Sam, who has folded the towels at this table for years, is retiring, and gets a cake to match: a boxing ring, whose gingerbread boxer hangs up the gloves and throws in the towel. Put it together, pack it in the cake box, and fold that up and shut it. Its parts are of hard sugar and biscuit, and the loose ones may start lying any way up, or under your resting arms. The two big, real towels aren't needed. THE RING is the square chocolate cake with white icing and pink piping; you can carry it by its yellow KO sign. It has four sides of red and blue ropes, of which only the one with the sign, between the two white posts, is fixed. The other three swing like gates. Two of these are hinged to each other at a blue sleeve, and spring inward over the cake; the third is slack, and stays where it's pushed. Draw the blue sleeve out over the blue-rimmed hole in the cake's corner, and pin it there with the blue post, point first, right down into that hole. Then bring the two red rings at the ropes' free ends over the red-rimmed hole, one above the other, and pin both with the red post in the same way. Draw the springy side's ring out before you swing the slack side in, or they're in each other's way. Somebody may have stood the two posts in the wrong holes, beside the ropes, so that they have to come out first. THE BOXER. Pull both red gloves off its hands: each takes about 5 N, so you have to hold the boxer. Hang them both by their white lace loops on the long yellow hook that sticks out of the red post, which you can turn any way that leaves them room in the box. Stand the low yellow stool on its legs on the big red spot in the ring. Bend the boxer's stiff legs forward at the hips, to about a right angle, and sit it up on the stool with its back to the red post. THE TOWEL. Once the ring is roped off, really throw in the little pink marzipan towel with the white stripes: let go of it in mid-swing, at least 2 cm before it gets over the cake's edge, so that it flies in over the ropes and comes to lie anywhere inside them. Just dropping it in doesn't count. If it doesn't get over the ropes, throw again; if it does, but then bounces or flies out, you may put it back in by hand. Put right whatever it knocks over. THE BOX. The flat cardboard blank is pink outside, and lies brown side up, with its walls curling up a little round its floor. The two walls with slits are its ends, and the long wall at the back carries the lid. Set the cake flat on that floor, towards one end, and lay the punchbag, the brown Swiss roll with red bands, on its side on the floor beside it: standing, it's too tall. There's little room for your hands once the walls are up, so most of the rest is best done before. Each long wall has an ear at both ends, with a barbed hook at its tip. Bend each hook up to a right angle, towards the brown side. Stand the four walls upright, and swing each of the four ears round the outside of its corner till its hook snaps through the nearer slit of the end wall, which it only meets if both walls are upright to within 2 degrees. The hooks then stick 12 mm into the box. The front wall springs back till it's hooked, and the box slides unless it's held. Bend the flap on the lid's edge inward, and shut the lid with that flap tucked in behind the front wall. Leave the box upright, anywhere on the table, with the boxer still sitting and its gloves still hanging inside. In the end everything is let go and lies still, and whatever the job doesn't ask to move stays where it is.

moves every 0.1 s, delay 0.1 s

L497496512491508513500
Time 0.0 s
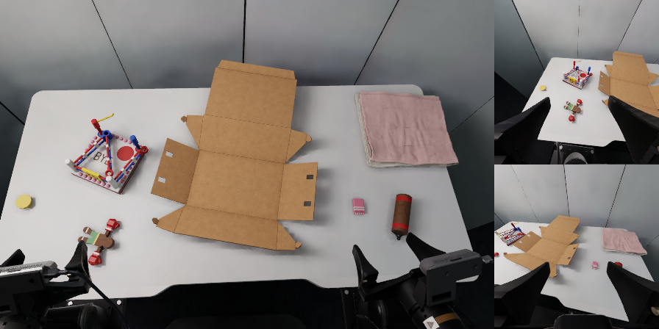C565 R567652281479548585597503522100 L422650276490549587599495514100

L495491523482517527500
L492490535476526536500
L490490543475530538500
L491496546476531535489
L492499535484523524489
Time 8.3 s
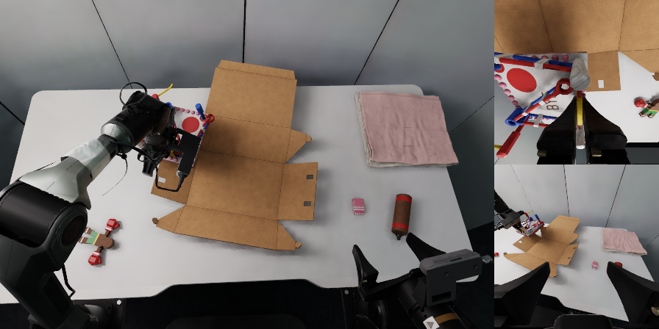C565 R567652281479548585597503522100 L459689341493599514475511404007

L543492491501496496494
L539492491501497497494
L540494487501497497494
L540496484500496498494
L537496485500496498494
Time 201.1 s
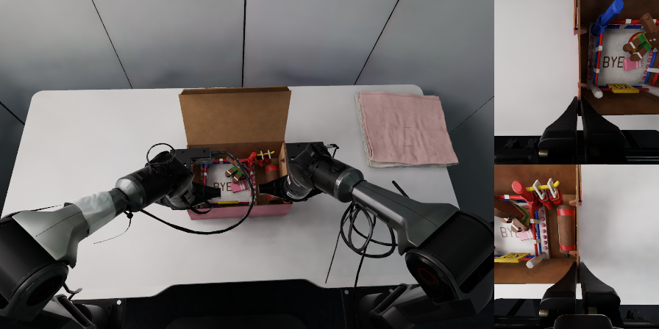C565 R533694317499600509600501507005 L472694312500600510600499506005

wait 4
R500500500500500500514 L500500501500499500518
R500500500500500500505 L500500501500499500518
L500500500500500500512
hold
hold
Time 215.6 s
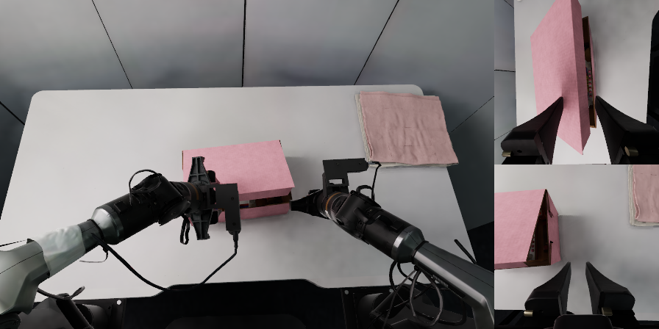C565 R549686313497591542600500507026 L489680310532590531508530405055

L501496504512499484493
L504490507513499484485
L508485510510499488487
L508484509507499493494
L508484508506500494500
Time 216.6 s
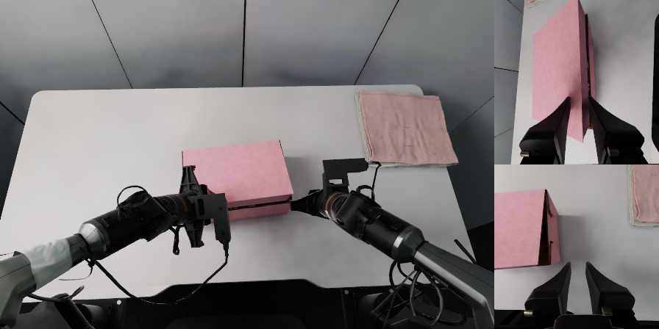C565 R549686313497591542600500507026 L487682309539584537513535407024

L506490507503500497500
L505492506503500497500
L505493505503500498500
L505498499495498503511
L505503492488496509511
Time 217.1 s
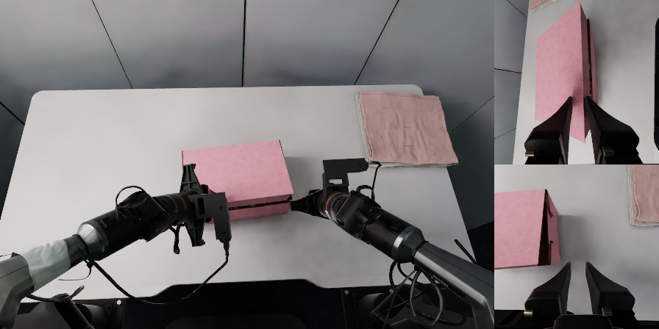C565 R549686313497591542600500507026 L489680310541582539514537408028

L502515487486496511524
L496527484486497513519
L493530486488498511511
L494528489490498510500
L495526491492499508500
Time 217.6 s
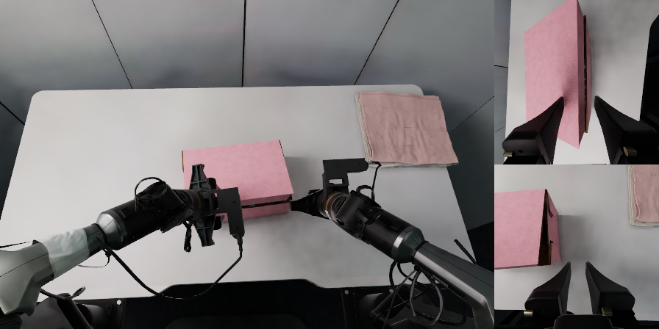C565 R549686313497591542600500507026 L491684308532590529515526404054

L495526491492499508500
L494529490492499509500
L493530489491499509500
L492526489492499509500
L491523488493500508500
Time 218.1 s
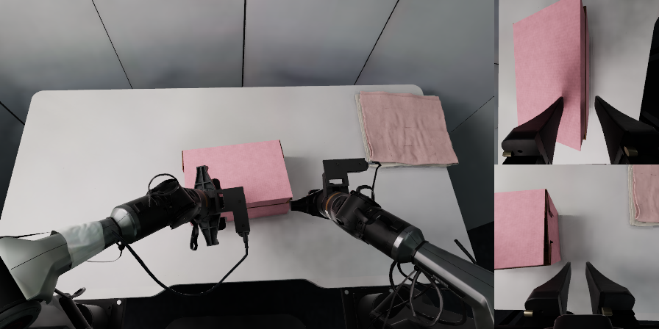C565 R549686313497591542600500507026 L492687308529592527516523404054

L489522487493500508500
L488522487493500508500
L488522487493500508500
L488522487493500508500
L488522487493500508500
L488522487493500508500
L488522487493500508500
L488522487493500508500
L490521488496500507500
L491519490500500507500
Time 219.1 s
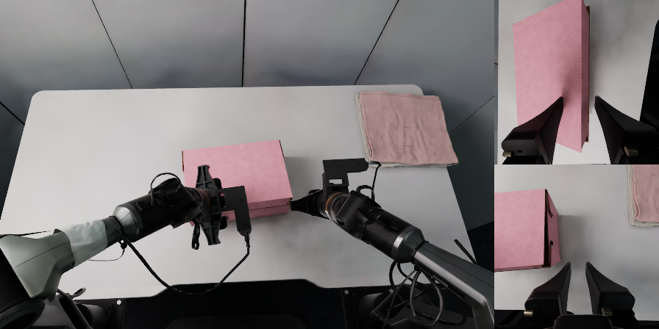C565 R549686313497591542600500507026 L492687308529592527516523404054

L491518491502500507500
L492516492504501506500
L492514493505500505500
L492512494506500504500
L492512496503500504494
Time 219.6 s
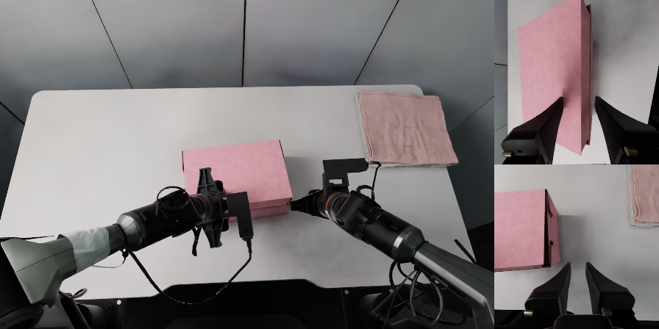C565 R549686313497591542600500507026 L493688309528589536516533407054

L491510497500500504494
L491509498498500504489
L491510498498500504492
L491510497497500504488
L491510495497499504491
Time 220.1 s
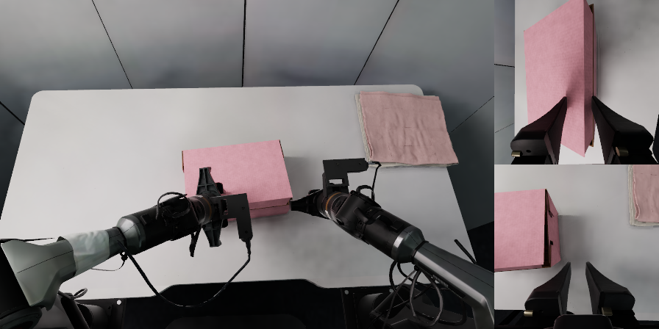C565 R549686313497591542600500507026 L493687310528588539515536408039

L491511495497499504495
L491511495497499504500
L491511495497499504500
L491511495497499504500
L492510495497499504500
L492510495497499504500
L493509496497499504500
L494508496498499503500
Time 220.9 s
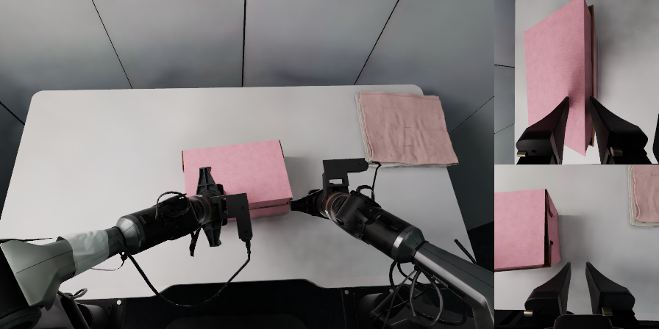C565 R549686313497591542600500507026 L493688310528588538514536408034

L494507497498499503500
L495505497
L497502499
L497501499
L497501499
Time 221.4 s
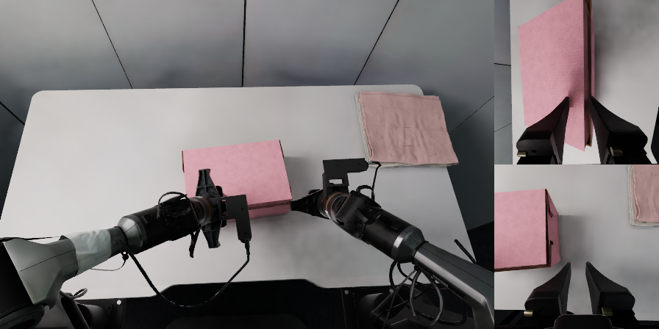C565 R549686313497591542600500507026 L492689309527589537514535407034

L497501499494500500500
L497500498489500500500
L499499498486501499500
L500497499485501499500
L503496499490501498511
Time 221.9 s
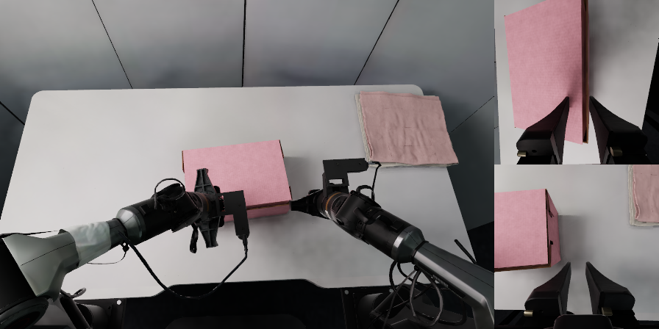C565 R549686313497591542600500507026 L491690308526593524515520403034

L504495499494501498511
L504496499498501499515
L504498500500500499510
L504500502501500499506
L505502505
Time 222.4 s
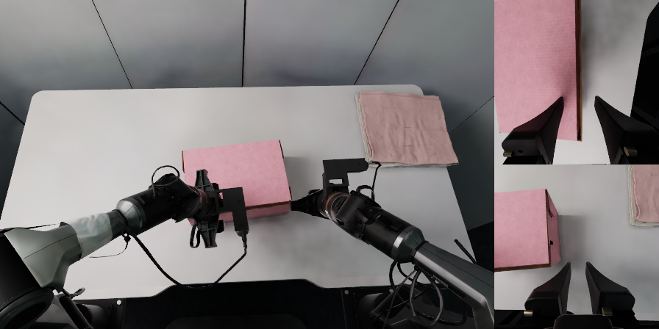C565 R549686313497591542600500507026 L490691305527595517515513402054

L505502505
L504504505
L504508505
L504509505
L504508505
L503508504
L503508504
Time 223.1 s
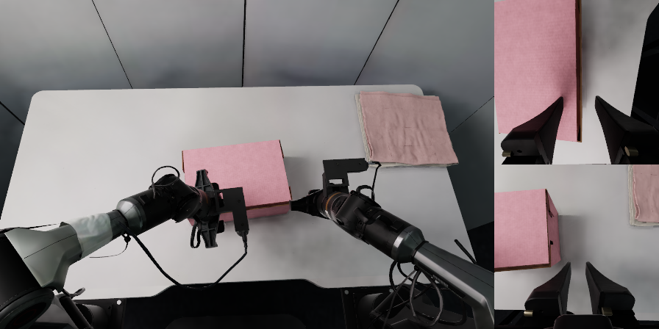C565 R549686313497591542600500507026 L491691305527595517516513402055

L503508504
L503508504
L503508504
L503507505
L503507505
L503508504
L503508504
L502507505504501500500
L502505507506500500500
L501504509508500500493
L501503510508501500493
L500502510506501501486
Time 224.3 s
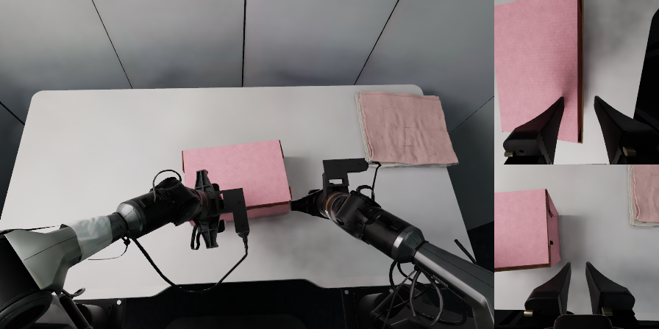C565 R549686313497591542600500507026 L491691306527594522516518403048

L500502510505501501490
L500502508503501500483
L501503506502500500487
L501503503501501500493
L502503502
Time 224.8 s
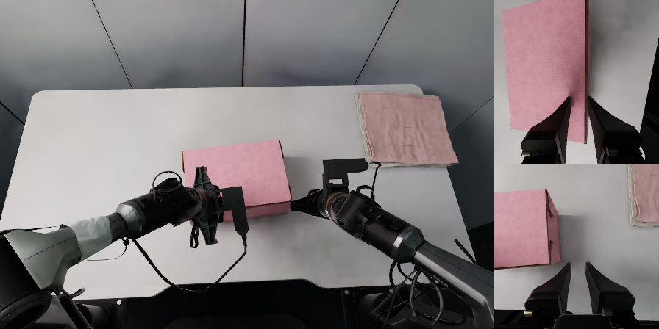C565 R549686313497591542600500507026 L490691309527593525516521404028

L502503502
L502503502
L502503502
L502503502
L502503502
L502503502
L502503502
L502503502
L502503502
L502503502
L501502498500500500507
L501501495500500500507
L501486493500500500511
L500471491500500500508
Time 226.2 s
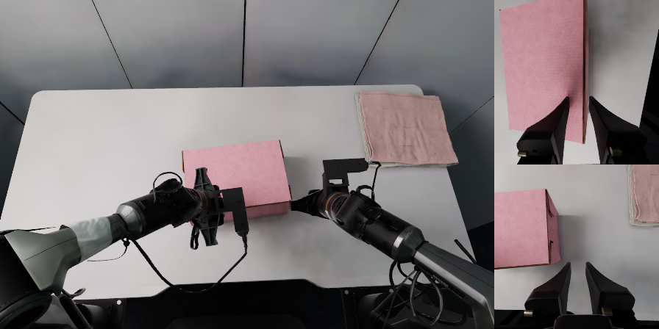C565 R549686313497591542600500507026 L490691307527593524517520403037

L485463492499495497507
L476455500500490491500
L462455507502482484500
L448460508501477481500
L440465505504472478500
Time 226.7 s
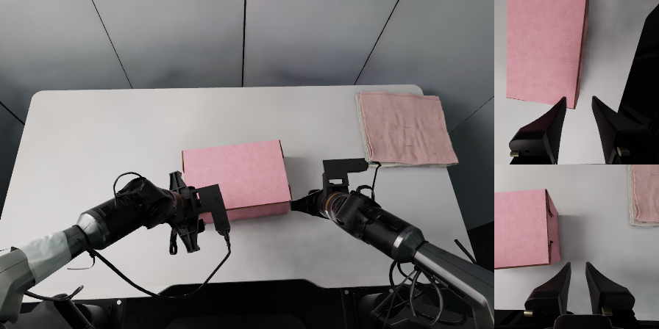C565 R549686313497591542600500507026 L474682301528594519536509407044

L438467503506469477500
L438468502513463476500
L437469501517459477500
L438473502524456480500
L438476503528454484500
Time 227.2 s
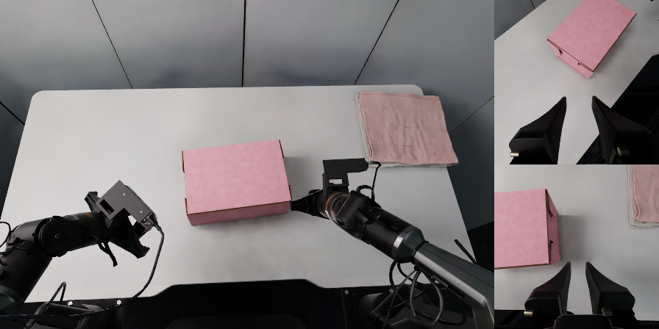C565 R549686313497591542600500507026 L447675297538581546581496441044

L459480506522469492500
L479481508515485499500
L492484508509496502500
L493485509508498504500
L493486508507498504500
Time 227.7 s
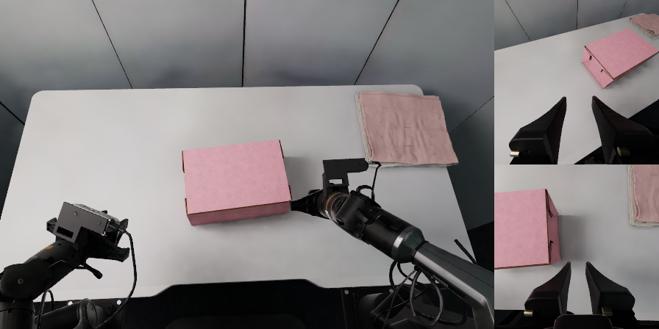C565 R549686313497591542600500507026 L439673296530570565593494464044

L493486508507498504500
L493488508506498504500
L494490507505499503500
L496492505504499502500
L498495503
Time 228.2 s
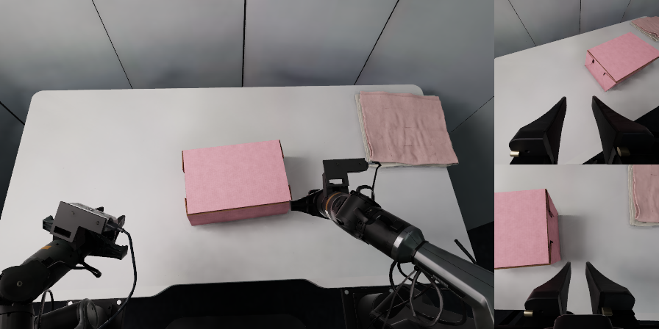C565 R549686313497591542600500507026 L437670297527567569593499465044

L499497502
hold
hold
hold
hold
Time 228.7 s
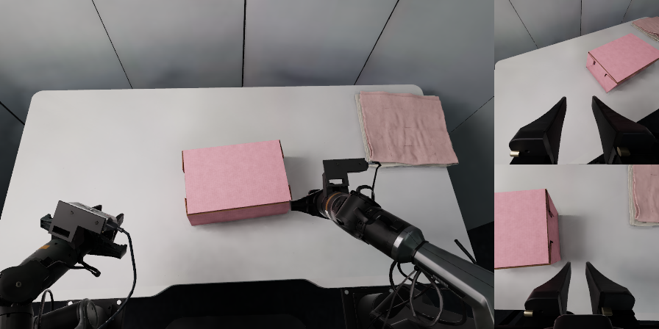C565 R549686313497591542600500507026 L437670298526566570594500465044

hold
hold
hold
hold
hold
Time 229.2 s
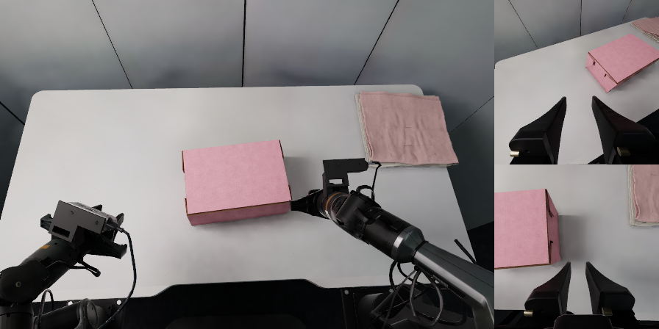C565 R549686313497591542600500507026 L437669298526566570594500465044

hold
hold
hold
hold
hold
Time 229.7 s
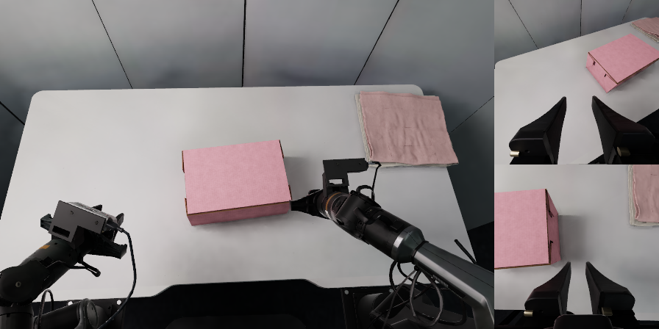C565 R549686313497591542600500507026 L437669298526566570594500465044

done
